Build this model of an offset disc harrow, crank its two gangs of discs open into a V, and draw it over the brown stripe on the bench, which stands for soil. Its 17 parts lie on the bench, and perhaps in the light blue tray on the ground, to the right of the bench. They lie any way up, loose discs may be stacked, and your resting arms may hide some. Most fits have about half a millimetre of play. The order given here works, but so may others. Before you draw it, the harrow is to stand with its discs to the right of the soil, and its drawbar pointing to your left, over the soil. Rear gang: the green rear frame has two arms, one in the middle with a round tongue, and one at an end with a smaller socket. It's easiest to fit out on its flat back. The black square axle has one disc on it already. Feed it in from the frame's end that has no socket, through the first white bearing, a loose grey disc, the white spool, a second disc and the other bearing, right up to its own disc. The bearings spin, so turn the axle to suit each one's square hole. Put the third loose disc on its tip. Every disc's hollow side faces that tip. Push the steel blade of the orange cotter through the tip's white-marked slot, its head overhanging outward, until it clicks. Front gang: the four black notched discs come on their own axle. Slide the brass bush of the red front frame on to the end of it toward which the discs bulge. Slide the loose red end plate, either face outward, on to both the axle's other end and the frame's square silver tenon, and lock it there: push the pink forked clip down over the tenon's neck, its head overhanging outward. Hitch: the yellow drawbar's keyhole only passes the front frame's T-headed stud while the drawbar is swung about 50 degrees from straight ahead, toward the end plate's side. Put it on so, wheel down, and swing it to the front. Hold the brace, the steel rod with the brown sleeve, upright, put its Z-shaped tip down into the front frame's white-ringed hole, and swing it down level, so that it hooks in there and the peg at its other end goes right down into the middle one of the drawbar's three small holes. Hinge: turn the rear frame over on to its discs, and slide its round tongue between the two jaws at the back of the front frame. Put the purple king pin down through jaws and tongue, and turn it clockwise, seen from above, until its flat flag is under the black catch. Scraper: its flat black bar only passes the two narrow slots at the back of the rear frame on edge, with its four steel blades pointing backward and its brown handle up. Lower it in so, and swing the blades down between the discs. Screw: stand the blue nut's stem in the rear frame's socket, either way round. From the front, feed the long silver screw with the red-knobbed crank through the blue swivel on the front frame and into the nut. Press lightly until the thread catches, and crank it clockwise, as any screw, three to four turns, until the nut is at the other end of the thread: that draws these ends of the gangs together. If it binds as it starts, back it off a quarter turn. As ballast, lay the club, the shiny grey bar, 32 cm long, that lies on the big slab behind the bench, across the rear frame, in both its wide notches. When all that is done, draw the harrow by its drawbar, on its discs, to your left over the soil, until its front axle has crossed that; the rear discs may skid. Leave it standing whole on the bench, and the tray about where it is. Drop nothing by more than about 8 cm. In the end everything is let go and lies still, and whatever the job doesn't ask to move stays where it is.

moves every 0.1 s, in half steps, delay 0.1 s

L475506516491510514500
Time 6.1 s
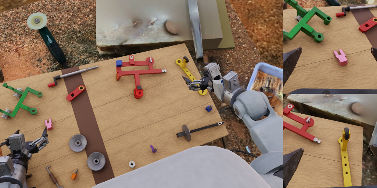C571 R552747359453557567582499557101e621682226 L402749304494558582600498509102e438689163

L450512530479520526500
L423514550471530538473
L414522560467536543473
L415520556470532540464
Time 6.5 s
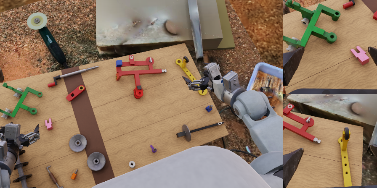C571 R552747359453557567582499557101e621682226 L388752312493571570596523487080e421685173

L427520545472528534479
L449518532478522526485
L456512526484516520494
L479510511490508509500
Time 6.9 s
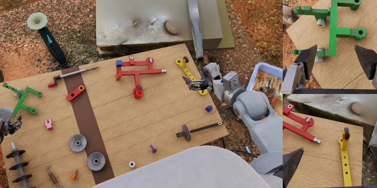C571 R552747359453557567582499557101e621682226 L377756320489579560586538467057e405680186

L492504504
hold
hold
hold
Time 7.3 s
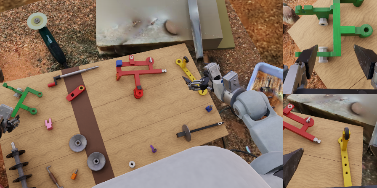C571 R552747359453557567582499557101e621682226 L376756320488580559586538465057e403680189

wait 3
L497520507500500500479
L495536513500498500479
L498532510501498498485
L498526512501500498489
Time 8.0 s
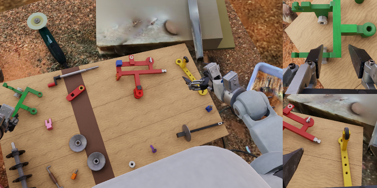C571 R552747359453557567582499557101e621682226 L375761321488580559586538466037e404681191

L495524513500500500492
L500526513500500500495
L499518508
L499512508
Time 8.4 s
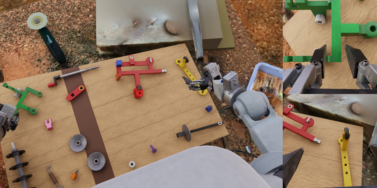C571 R552747359453557567582499557101e621682226 L375765323488580559586538465030e405683194

L500510511
L502512511
L500512511
L499510508
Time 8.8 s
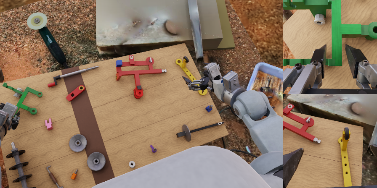C571 R552747359453557567582499557101e621682226 L374768325488580559586538465030e406684196

L500506506
L502506507
L502504505500500500470
L502500505500500500470
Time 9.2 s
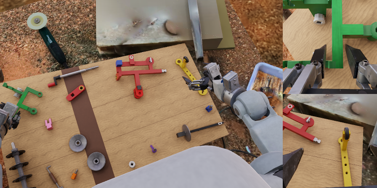C571 R552747359453557567582499557101e621682226 L374769326488580558586538465019e406685197

L501500503500500500481
L501500503503500499486
L501500503503500499486
L502498501500498500486
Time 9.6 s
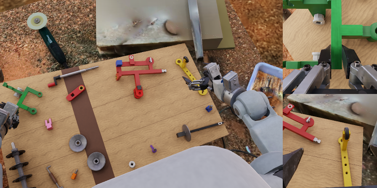C571 R552747359453557567582499557101e621682226 L374769326488580559586538465015e406685198

hold
hold
L503500503
L503500503
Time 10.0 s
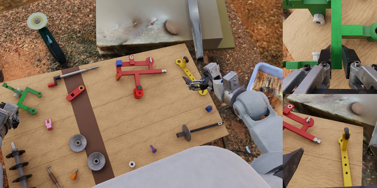C571 R552747359453557567582499557101e621682227 L374769326488580558586538466015e406684197

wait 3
R468488499507488503500 L506478502501502498490
R436474500515476506500 L507458503
R404464498523464507491 L541444511501502481490
R389460499527456508491 L577446516501502464490
R381458498527454508475 L604444524502502454490
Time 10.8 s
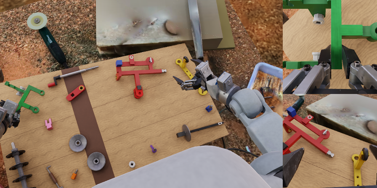C571 R534740358435544562566493575095e622683234 L384762326500582557590524464015e405684198

R382458501527454508480 L610442526502502449490
R381456498528454511468 L620442528501504447490
R382456501529454509478 L616444526501502447490
R387460500527456508470 L617446524501502447490
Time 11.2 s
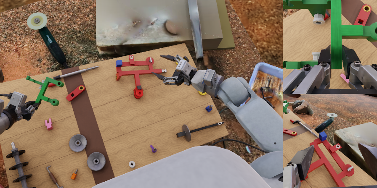C571 R509730357414528543539479590061e619687248 L409751331532576556592489463015e407686201

R392458502527458508480 L618448523499502446490
R409468502521466506480 L618446523499502446490
R422474503517472506489 L618446523499502446490e509510527
R435478501515476506492 L618448523499504444490e490494522
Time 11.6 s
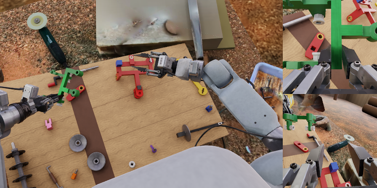C571 R490723356404518523516465592036e611692264 L435739335561557555579453462015e411690207

R442482502513478505500 L617454518498504448490
R469490503507488503500 L613460517497504450490
R490500503 L618456516497504450490
R500506500 L599462516497504456490e515512523
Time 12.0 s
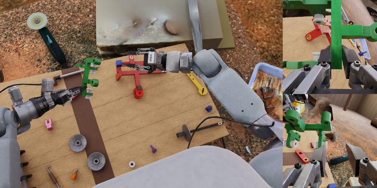C571 R483720357402514515508460591033e605693271 L459729338579531553555427461015e413692211

L581470513498502465490
L568474513499502468490
L567472510499502468490e517510517
L537484505498500482490e498500510
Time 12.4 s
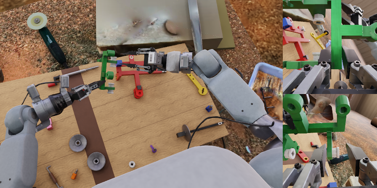C571 R483720357402515515508460591033e605693271 L475723341585511551535415461015e417695215

L510496502
L496494500
L497494501
L497494501
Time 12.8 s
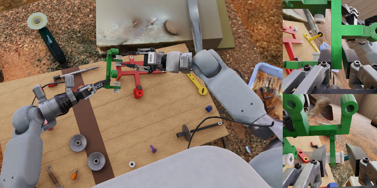C571 R483720357402515515508460591033e605693271 L476723341585511551534414461015e417695216

L499494502
L500494500
L500494500
L497496501
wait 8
R482504502500500500492
R467508503500498500492
R463506501499498502494
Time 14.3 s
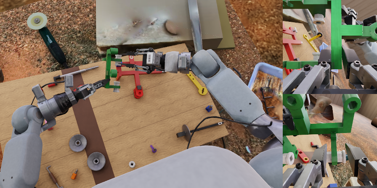C571 R480721357402514514507460591027e603694272 L476723341585510551534414461015e417695216

R473506505
R477506504
R483504504
R486502503
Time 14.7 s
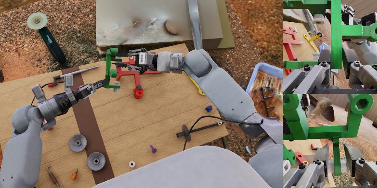C571 R475722357402514514507460591025e599696273 L476723341585510551534414461015e417695216

R487502506
R485502505
R490502505
R493502502
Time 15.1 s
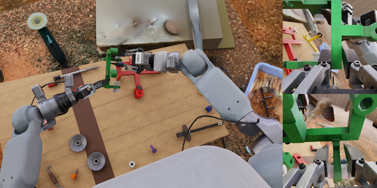C571 R472722357402514514507460591025e597696274 L476723341585510551534414461015e417695216

R495502502
R497502503500500500475
R499502504500500500475
R501500503500500500484
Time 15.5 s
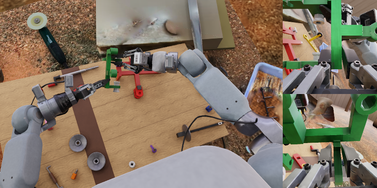C571 R471723358402514514507460591010e596696274 L476723341585510551534414461015e417695216

R502500501500500500491
R502500501500500500491
R502500501500500500491
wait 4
L501500498500500500514
L501500498500500500511
L500500500500500500509
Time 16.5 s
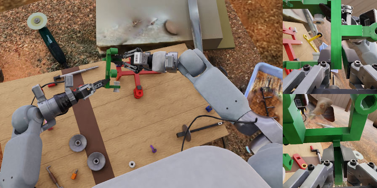C571 R472723358402514513507460591010e596696275 L476722341586510551533414461023e417695216

L500504500
L500504500
L500504500
L500504500
L479502488
L458500476
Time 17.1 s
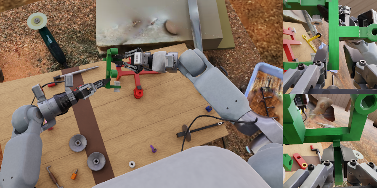C571 R472723358402514514507460591010e596696275 L475722340586510551533414461025e415693215

L443500470e450466479
L447500470e445460482
R499492485511494489491 L474506479
R501486468523486479491 L494508493
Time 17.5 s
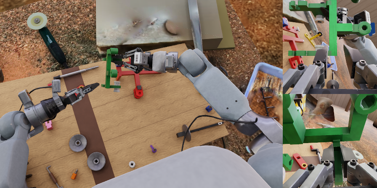C571 R472723357402517513504457590010e598695276 L465721335585510551534414461025e408688212

R502496449536474466491 L503504499e480482508
R502516437545468459491 Le474476507
R503532430548466456491 L500510496
R501544428548466456491 L503508497
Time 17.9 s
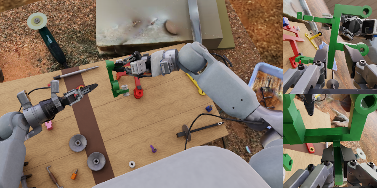C571 R474726348408538504477438575010e603691279 L465721335585509551533414461025e405685212

R501548428547466455491 L500506500
R501548428547466455491 L500504500e478478509
R501546428548464456491 Le472474511
R500548425548464456491 L500510496
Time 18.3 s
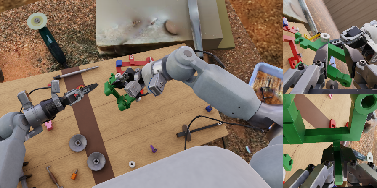C571 R476739334428569503436432536010e606687284 L465721335585509551533414461025e403683213

R501548428547466455491 L503506499
R498546427544466457491 L500504500
R498546427546466457491 Le484482509
R499548427546466457491 L500504500e481480510
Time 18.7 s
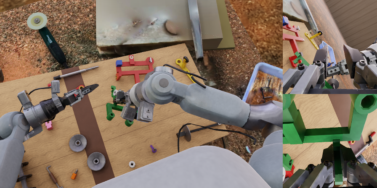C571 R479750323452586517412452497010e600689287 L466721336585509551533414461025e401681214

R499554423544466457491 L499508497
R500560425544466457491 L501506498
R501572434537472463491 L501506498
R505582446532476467491 L498504499e486484508
